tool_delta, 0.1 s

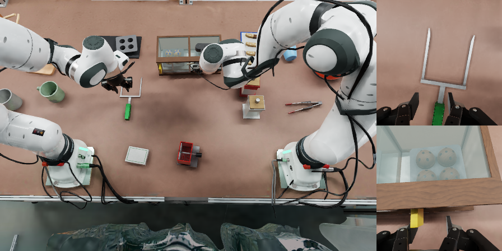R 84 973 669, 0 91 42, 100 0 -1, 50. L -330 951 547, -1 100 5, 99 0 14, 50. Camera 1034, -1 93 36, 100 1 0

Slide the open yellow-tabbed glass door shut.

R501538494502499497499 L524476496500497481494
